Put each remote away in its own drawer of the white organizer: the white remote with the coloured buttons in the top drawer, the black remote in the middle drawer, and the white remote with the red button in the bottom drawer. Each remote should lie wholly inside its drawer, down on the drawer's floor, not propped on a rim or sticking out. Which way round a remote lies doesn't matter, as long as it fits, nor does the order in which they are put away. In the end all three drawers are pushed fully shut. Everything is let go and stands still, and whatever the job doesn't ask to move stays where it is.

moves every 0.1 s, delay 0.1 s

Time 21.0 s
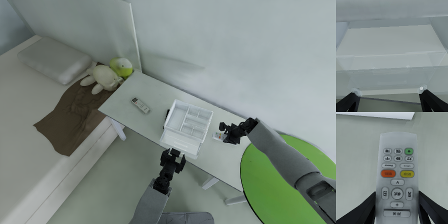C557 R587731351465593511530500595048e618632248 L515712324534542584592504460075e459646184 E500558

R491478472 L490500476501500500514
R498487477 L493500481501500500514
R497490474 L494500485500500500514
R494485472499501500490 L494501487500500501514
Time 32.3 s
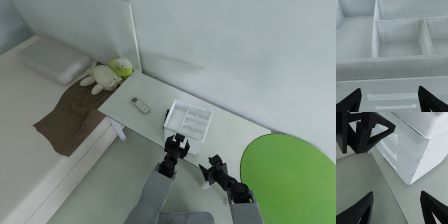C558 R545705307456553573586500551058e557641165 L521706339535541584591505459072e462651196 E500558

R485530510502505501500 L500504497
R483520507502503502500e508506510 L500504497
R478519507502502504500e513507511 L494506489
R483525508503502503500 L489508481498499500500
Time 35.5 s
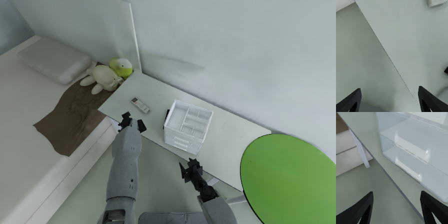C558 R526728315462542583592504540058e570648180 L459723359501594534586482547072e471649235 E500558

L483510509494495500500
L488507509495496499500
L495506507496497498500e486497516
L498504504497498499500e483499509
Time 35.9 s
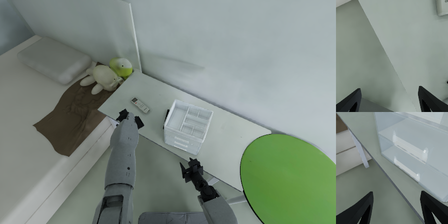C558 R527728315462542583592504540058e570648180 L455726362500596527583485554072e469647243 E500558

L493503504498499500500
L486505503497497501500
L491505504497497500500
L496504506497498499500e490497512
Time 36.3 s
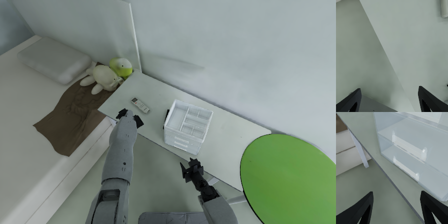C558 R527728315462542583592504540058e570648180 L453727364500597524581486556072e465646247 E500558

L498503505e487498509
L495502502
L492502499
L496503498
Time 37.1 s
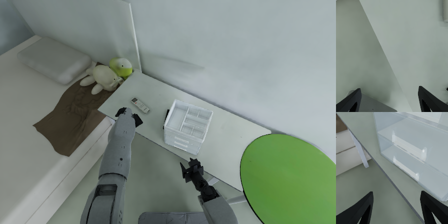C558 R527728315462542583592504540058e570648180 L452727365501598522581486558072e462645250 E500558

hold
B501503494
B501508489
B501513484
B502517481
B501519481
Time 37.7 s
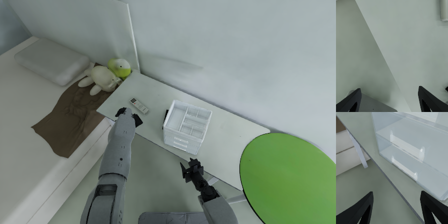C557 R526726316461542582591504541058e571646182 L451725366500598522580487559072e462642250 E500558

B501520481
B501520481
B501520481
B501520481
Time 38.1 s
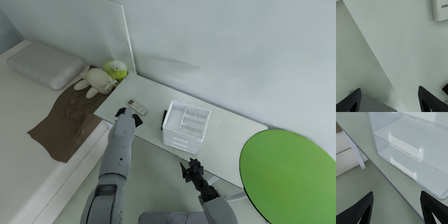C558 R525727315463542583592504540058e568646180 L450726366501598522581487558072e460643250 E500558

B500519481
B500519481
B500519481
B501520481
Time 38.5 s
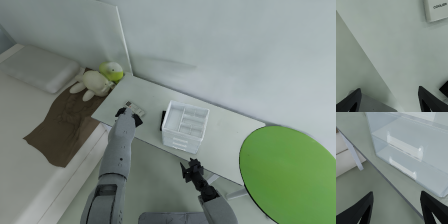C558 R522724315462542582591504540058e566643181 L447723365500598522580487558072e457640250 E500558

B501520481
B501520481
B500520481
B500520481
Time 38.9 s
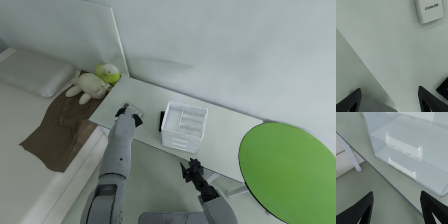C558 R524729309462542583592504540058e568649174 L449728359501598522580487558072e459645244 E500558

B500520481
B500520481
B501519481
B501519481
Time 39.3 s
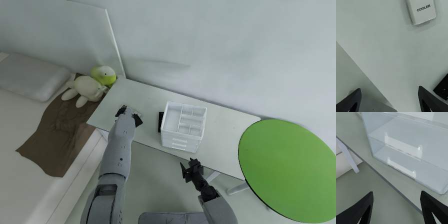C557 R525725319462542583592504540058e568645184 L450724369501598522581487558072e460641254 E500558

B501519481
B500520482
B500520482
B500520481
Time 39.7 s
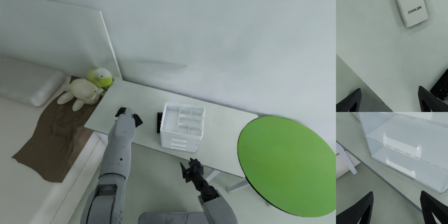C558 R523728313463542583592504539058e565647178 L448726365501598522581487557072e457644249 E500558

B500520481
B500519481
B500519481
B500519481
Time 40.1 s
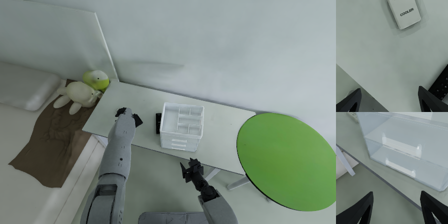C557 R525728315463542583592504539058e568648181 L450727366501598522581487558072e460645251 E500558

B500520481
B501520481
B501520481
B501520481
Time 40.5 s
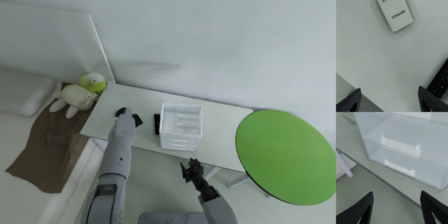C558 R525727315462542583592504540058e568647181 L450726366501598522581487558072e460644250 E500558

B500520481
B500519481
B500519481
B500519481
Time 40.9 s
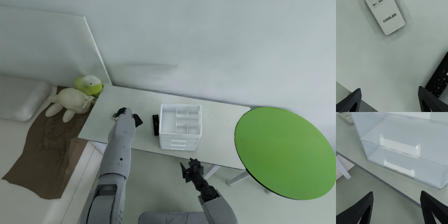C558 R526728310463542583592504539058e569647175 L451726361501598522581487557072e461644245 E500558

B500519481
B500520482
B500520482
B500520481
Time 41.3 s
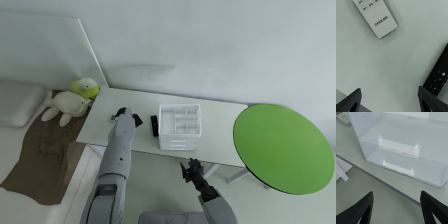C558 R526729313462542582591504540058e570649179 L450728363500598522580487558072e461646248 E500558

B500520481
B500519481
B500519481
B500519481
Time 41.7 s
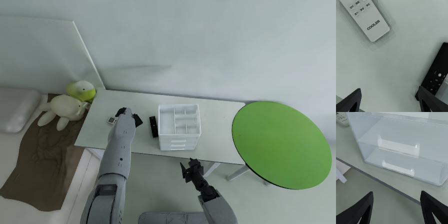C557 R522726315463542583592504540058e565646181 L447725366501598522581487558072e457643250 E500558

B500519481
B500519481
B500520481
B500520481
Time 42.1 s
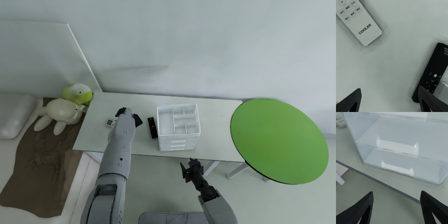C558 R523728312462542582591504540058e567648178 L448727363500598522580487558072e458645247 E500558

B500520481
B500519481
B500519481
B500519481
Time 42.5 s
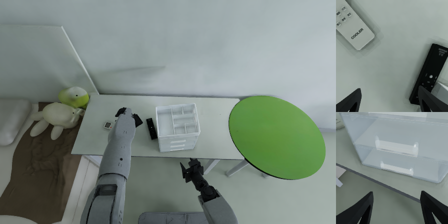C557 R523727313463542583592504539058e566647178 L448726364501598522581487557072e458644249 E500558

B500519482
B500519482
B500519481
B500519481
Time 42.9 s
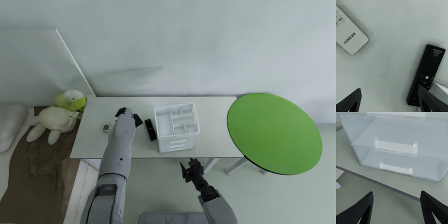C558 R525725313463542583592504539058e567644178 L450724364501598522581487557072e459641249 E500558

B501519481
B501520481
B501520481
B502520481
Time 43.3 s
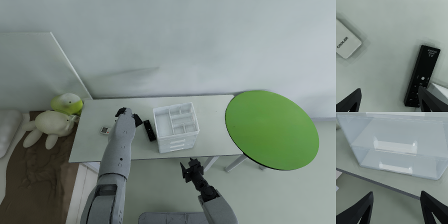C558 R527729312461542582591504542058e573649178 L451728361500598522579487560072e464646245 E500558

B502519481
B502519481
B502519481
B502519481
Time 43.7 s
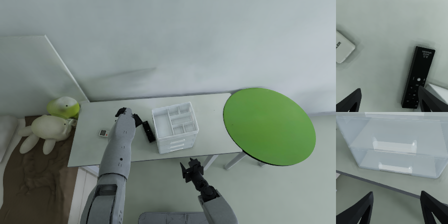C558 R524727314461542582591504541058e569647180 L448726364500598522580487559072e460644248 E500558

B502520481
B502520481
B503520481
B503519481
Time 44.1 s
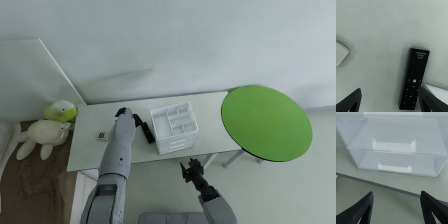C558 R525727315463542583592504540058e568647180 L450726365501598522581487558072e460644250 E500558

B503519481
B502519481
B502519481
B502520481
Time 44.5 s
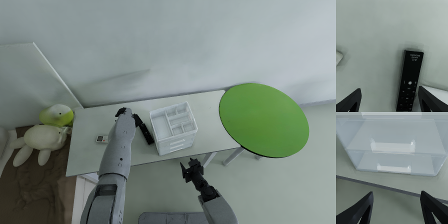C557 R522729317462542582591504540058e567648183 L447728367500598522580487558072e458645251 E500558

B502520481
B502520482
B502520481
B502519481
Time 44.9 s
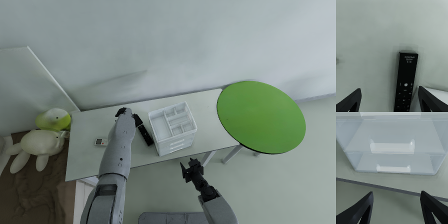C557 R524727316462542582591504540058e568647182 L449726366500598522580487558072e460644251 E500558

B502519481
B502519481
B502519481
B502520481
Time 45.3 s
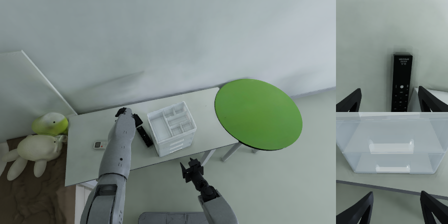C559 R525730312463542583592504540058e568650177 L450729362501598522581487558072e459646247 E500558

B502520481
B502520481
B502520481
B502515487
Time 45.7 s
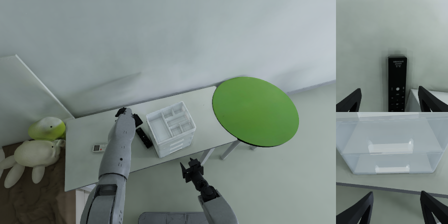C558 R519726318462542583592504540058e563646183 L444725368501598522581487558072e454643252 E500558

B502510493
B501505497
hold
hold
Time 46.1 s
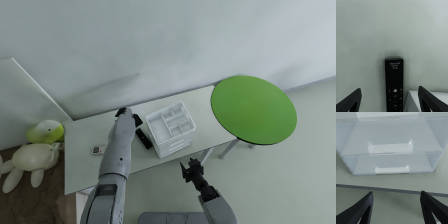C558 R525727312462542582592504540058e568647178 L449726363500598522580487558072e460644247 E500558

hold
R495502507 L502509500498499499491
R491503514 L505517500497499498491
R485503524500499500500 L509526501495500498496
R483501528 L511527503495500498500
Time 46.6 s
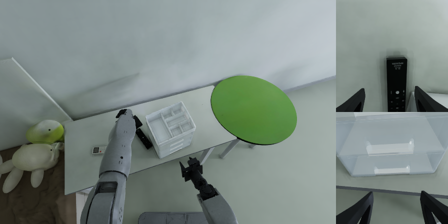C558 R523729315462543582592504540058e567648181 L450732361502598518580488559063e460643250 E500558

R485501526 L510524504496500498500
R491500515 L505512505e493494515
R493502509e504503511 L502510505e492495512
R494504505e506503510 L499512504
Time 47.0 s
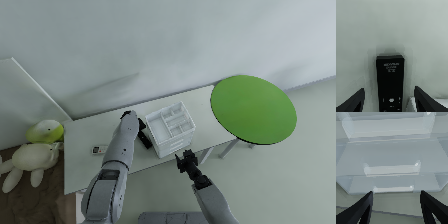C558 R518728324462541583591504540058e564649189 L456740362505599513580488559063e460639257 E500558

R496505506 L494513503
R500501509500499500500 L497511502
R499500508 L501508503
R499501505 L501505504
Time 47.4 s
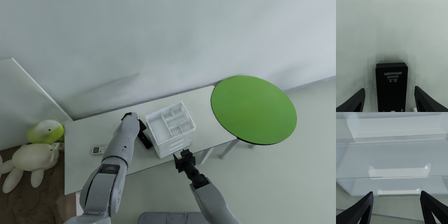C558 R515729325460542582591504542057e565650191 L454745362505599513579488560063e458637261 E500558

R500503502 L500505504
R499503501 L500505504
R500502502 L501506503
R500501502 L500505504e497494512
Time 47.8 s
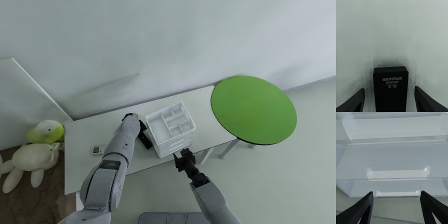C558 R515729326460542581591504542057e565650192 L455747363505599513579488560063e459635264 E500558

Re506502503 L500503503e496495509
Re506502503 L499500503
L498500502
R502501501 L498501501
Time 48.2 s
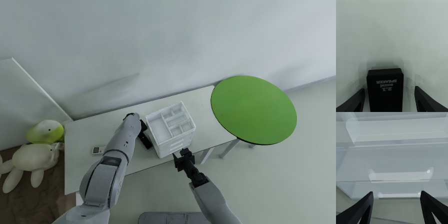C558 R515729326460542581591505542057e566650193 L456748364505599513580488559063e458634266 E500558

L498501501
hold
hold
hold
hold
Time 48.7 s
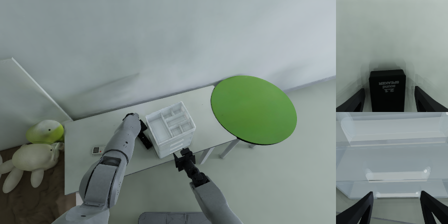C558 R515729326460542581591504542057e566650193 L455748363504599513579488560063e458634266 E500558

hold
hold
L499501499499500500469
L498501499499500500469
L498501499499500500482
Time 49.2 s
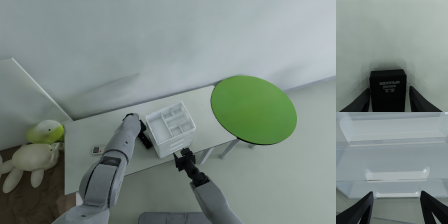C558 R516729326460542581591504542057e566650193 L455748363504599513579488560045e458634266 E500558

L498501499500500500491
L499501499500500500491
L499502498500500500491
L498500497500503500490
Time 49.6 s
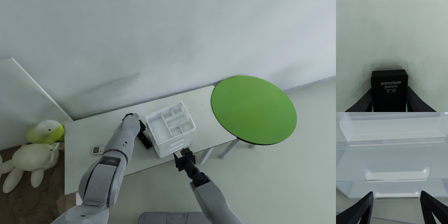C558 R516729326460542581591504542057e566650193 L454748363504599513579489560041e457634266 E500558

L497500496500505500490
L493501493500511500490
L491501490499515500490
L488501489499517501490
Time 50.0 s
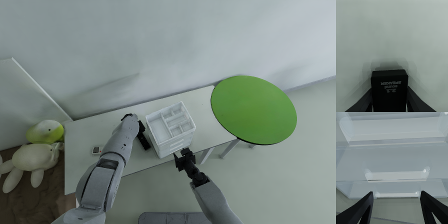C558 R516729326460542581591504542057e566650193 L454748362507599513585488551041e455635264 E500558

L488501492500515501490
L490501494500511500490
L492501495500511500490e480500497
L494500495500512500490e479499498
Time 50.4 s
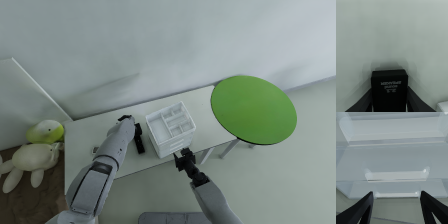C558 R516729326460542581591504542057e566650193 L451748358509599511594488533041e448636261 E500558

L491500495499510500490
L489500497500508501490
L492499498500507501490
L497500498500504501490
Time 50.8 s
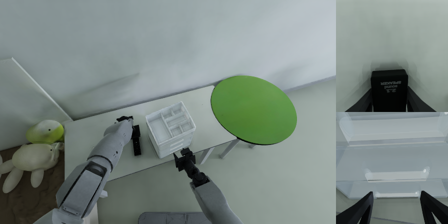C558 R516729326460542581591504542057e566650193 L449748356510599510597488520041e442636260 E500558

hold
hold
hold
hold
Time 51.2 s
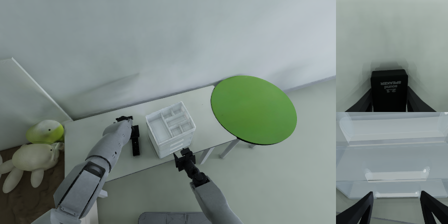C558 R516729326460542581591504542057e566650193 L448748356510599510598488518041e441636260 E500558

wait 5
L499501500500500500528
L500501501500500500528
L500501500500500500520
hold
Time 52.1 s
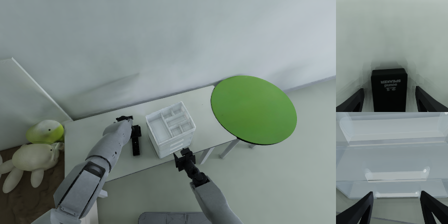C558 R516729326460542581591504542057e566650193 L448748357510599510598489518066e441636260 E500558

L500502499
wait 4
L500501497504500502500
L501500494507500504500
R497501506 L503504484512499506500
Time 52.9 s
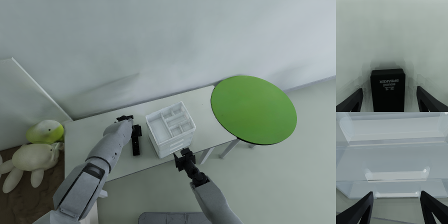C558 R516729326460542581591504542057e566650193 L449746358508599513598490517068e440637257 E500558

R495501511500501499500 L501507477514499508500e480518451
R496500510 L499508479509499505500e482511466
R494499508 L498507482506500503500
R495501506e503502508 L495501492507499504500
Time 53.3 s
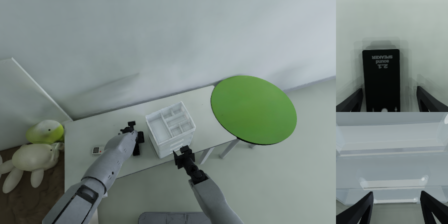C558 R515729330462542582591504541057e565651196 L451748351500596528599495516068e435642242 E500558

R496502505e504502508 L498501492508499504500
R498501506 L500505487506500503500
R503501505 L500505490503500502500
R501501505 L499504492502500502500
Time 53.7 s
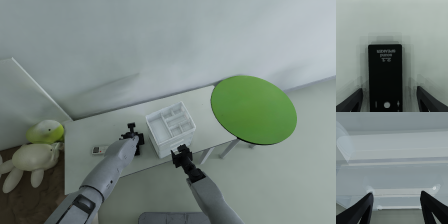C558 R512729331461542582591504542057e566651198 L450748348496593537599498517068e433644236 E500558

R500502506 L500502495504499502500
R498502507 L500502494505499503500
R498500506 L500503493503500502500
R498500504 L500504493
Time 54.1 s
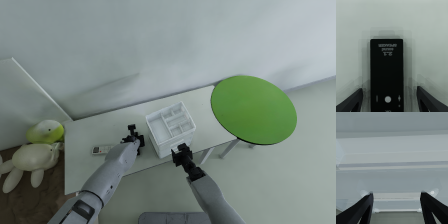C558 R512729333461543582591503542057e565651200 L451747347493591541598500518068e433644233 E500558

L499502498
L498501501
hold
hold
R500500501501500500533 L499500501500500500460
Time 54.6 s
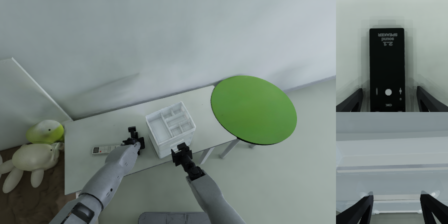C558 R512730333461543581591503542057e565651200 L451749345492591541599500517068e433645231 E500558

R500500501501500500533 L500501500500500500460
R499500500500499500520 L500501500500500500475
R499500501500500501515 L500501500500500500489
R500501500500500501515 L501501500500500500489
